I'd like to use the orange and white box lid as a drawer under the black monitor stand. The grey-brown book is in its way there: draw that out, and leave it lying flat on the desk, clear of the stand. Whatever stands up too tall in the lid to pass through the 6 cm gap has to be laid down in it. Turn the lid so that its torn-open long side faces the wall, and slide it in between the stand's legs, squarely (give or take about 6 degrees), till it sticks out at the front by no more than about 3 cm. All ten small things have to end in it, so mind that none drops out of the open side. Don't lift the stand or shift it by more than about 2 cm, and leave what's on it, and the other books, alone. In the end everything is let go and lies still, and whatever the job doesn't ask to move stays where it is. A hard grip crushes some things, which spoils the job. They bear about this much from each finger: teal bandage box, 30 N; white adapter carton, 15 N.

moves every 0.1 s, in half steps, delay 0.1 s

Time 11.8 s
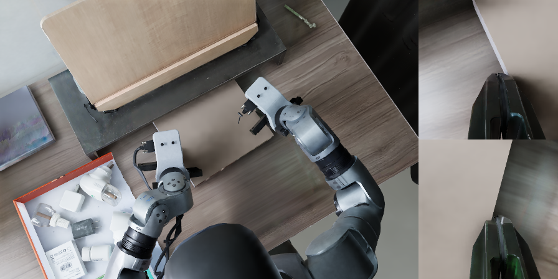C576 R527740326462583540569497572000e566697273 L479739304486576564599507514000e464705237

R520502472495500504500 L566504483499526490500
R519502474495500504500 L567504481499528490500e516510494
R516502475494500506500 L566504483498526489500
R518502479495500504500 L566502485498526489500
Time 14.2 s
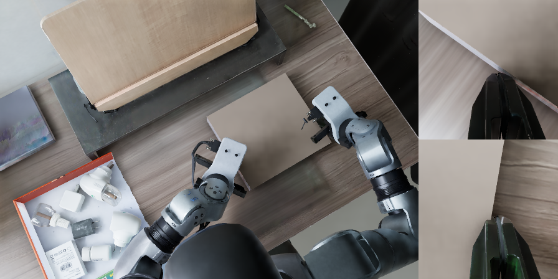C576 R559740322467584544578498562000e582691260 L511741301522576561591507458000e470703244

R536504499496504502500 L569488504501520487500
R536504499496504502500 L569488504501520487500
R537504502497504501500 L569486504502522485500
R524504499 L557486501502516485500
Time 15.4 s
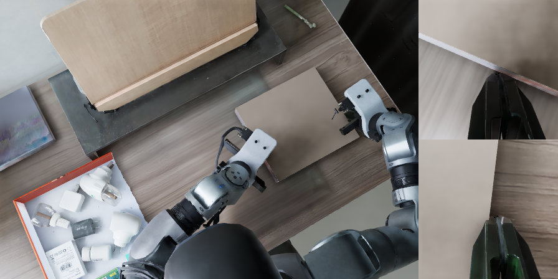C576 R574740325471584545583499555000e583688262 L527742305538576553578505438000e479697252

R536502504e497500505 L562484507501518487500
R538502503497506501500 L561484508503518488500
R539502501 L564484508504518486500
R538504500497506501500 L560484507503518488500
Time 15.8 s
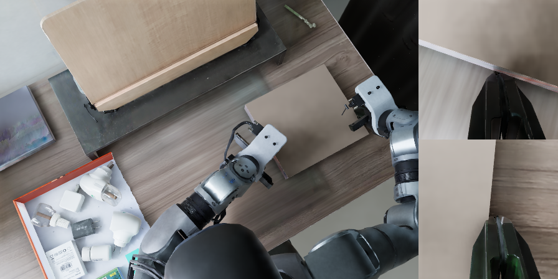C576 R580740327472584546585500553000e583688264 L532742307542576549573504431000e483694254

R535504501 L560482507504518486500
R537504502498506499500 L560484507503518488500
R540504500497504498500 L562484507504520486500
R540504500496504500500 L562482507505520489500
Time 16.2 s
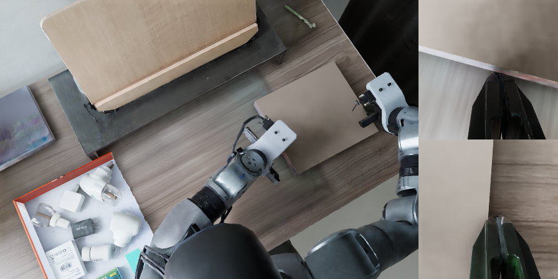C576 R585740329473584548586499550000e582687266 L538742309547576545567502426000e489691256

R529504495496502500500 L549482505505514489500
R528502497496506500500 L528480497505510489500
R529500502496510500500 L509478489506506490500
R539498506495516497500 L499478483505506492500
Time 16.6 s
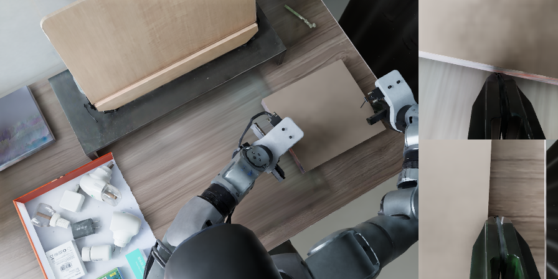C576 R588740330472583547588503548000e581686270 L541741309552573543563501422000e491690256

R540496504497514493500 L496486483
R543488499498512489500 L490486486
R538480500499510490500 L484484488
R534472503500510493500 L477480488
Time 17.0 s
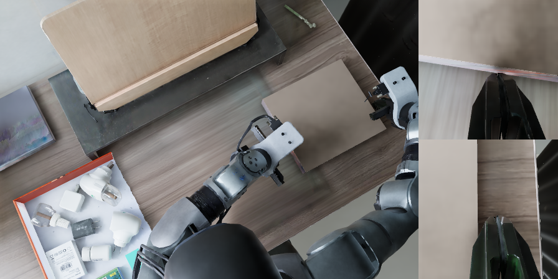C576 R590739331474584548590503543000e580684272 L540737307555572542560501420000e485691256

R530468505500512493500 L480476487
R531466503500512493500 L480476487
R528468504502512494500 L480476487
R526466504502510494540 L478476490498496499517
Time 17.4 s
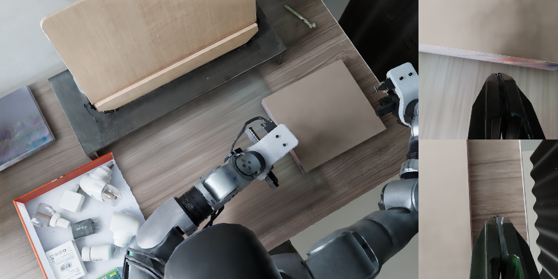C576 R592735332476585548592503540000e581683272 L537733304555572542560501420000e479692256

R522466502502506494540 L478474490498496499517
R521464501502504494540 L478474490498496499513e481508493
R518464502502504494540 L478474490e481508493
R518464502502504494534 L475472494
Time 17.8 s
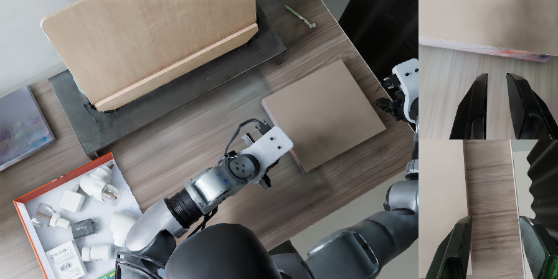C576 R593731332477585548592503538055e582681271 L535729301556572541559499420016e475692255

R518464502502504494520 L469472497
R518464502503504495507 L474472493
R518466502503504495500 L478474493
R517476504503504495500 L485484498
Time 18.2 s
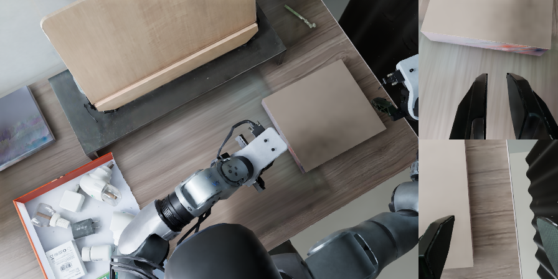C576 R593726332478585548592503538074e583679270 L530724300555572542560500420016e473692255

R517482504502504494500 L489492502
R518488502500504496500 L492498505
R516490501502504494500 L491498506
R519492500502504494500 L491498506
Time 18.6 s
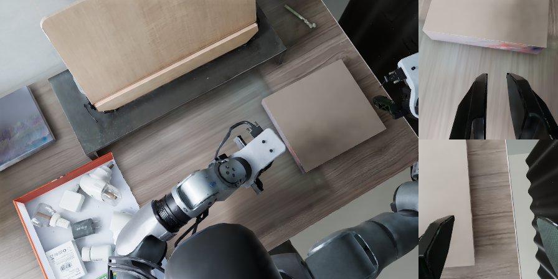C576 R593725332477584549592503538074e584678270 L530724299556572542560500420016e472692255

R519492500502504494500 L491498506
R513494501 L494500506
R509496501
R504496500
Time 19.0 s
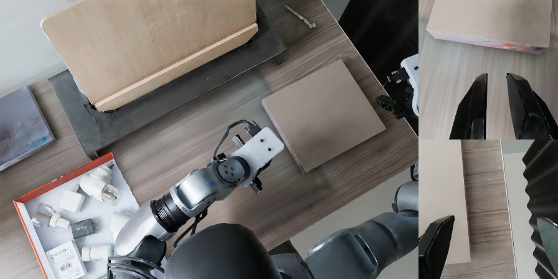C576 R594725332479585549593501537074e584678270 L529723300555572542561500421016e472692255

hold
hold
hold
hold
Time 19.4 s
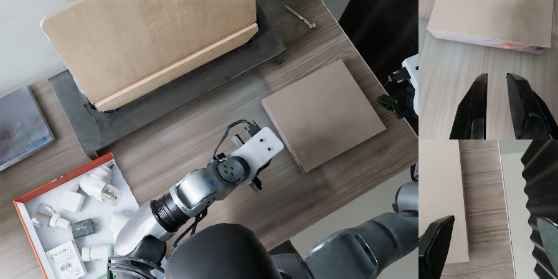C576 R595724332480585549593501537074e584678270 L529724300555572542561500421016e471692254

hold
L488498497
L476498497498500503500
L470496491497502505500
L469500490496504507500
L471496489497504505500
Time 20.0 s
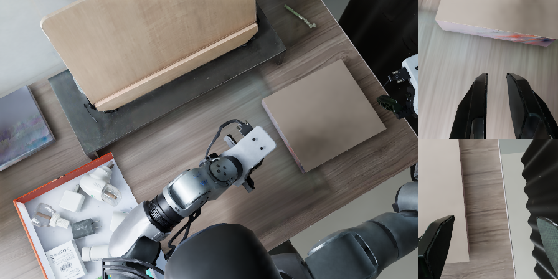C576 R595724332480585549593501537074e584678270 L524723300552574542562501421016e469691254

L470498491498504506500
L471496489497504505500
L473496490498504506500
L472498492496502507500
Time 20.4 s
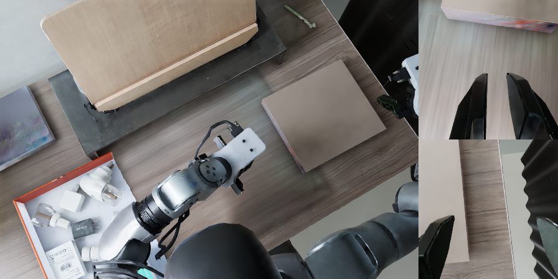C576 R595724332480585549593501537074e584678270 L519723299551576540561502420016e465690253

L472498492497502505500
L468496491497502505500
L468496491498502506500
L469496492497504508500
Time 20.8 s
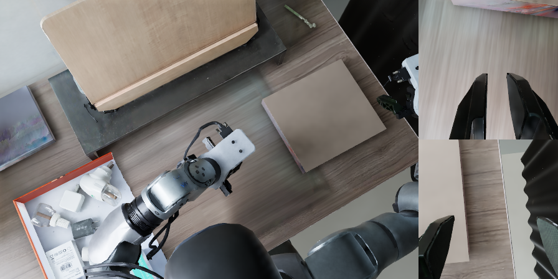C576 R595724332480585549593501537074e584678270 L513723297548579539560503420016e461688252

L469496492497504508500
L467498493497502508500
L468500491496502507500
L470500491497502505500
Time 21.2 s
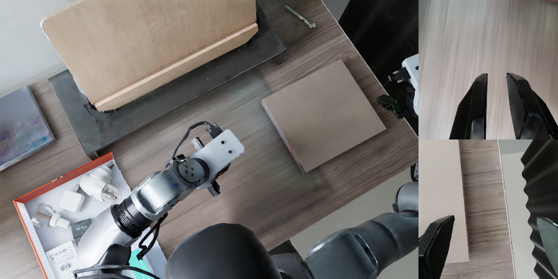C576 R595724332480585549593501537074e584678270 L507722297545581537559504420016e458686251

L468500491497502505500
L468500491497502508500
L467498493497504508500
L468498494497504508500
